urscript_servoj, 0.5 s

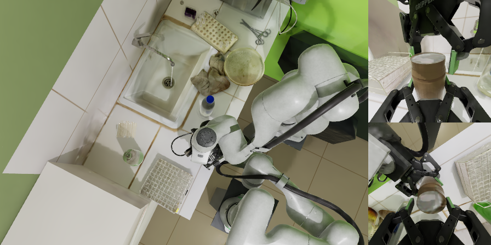R joints 47 -4 0 -154 -3 151 -100, 285 51 110, 3 -1 -100, 47 88 0, 91. L joints 1 -87 -142 -161 -21 153 -121, 289 60 63, 97 22 -5, 22 -98 0, 81. Camera 283 209 1526, 8 -15 -99, -90 -45 0
servoj([0.8251, -0.0710, -0.0033, -2.6918, -0.0520, 2.6278, -1.7489]) # right
rq_move(0) # right
servoj([0.0174, -1.5244, -2.4739, -2.8185, -0.3609, 2.6649, -2.1156]) # left
rq_move(28) # left

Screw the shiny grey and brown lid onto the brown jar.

servoj([0.8613, -0.0755, -0.0318, -2.6712, 0.0036, 2.5917, -1.8057]) # right
rq_move(147) # right
servoj([0.0203, -1.5206, -2.4725, -2.8133, -0.3619, 2.6623, -2.1151]) # left
rq_move(140) # left
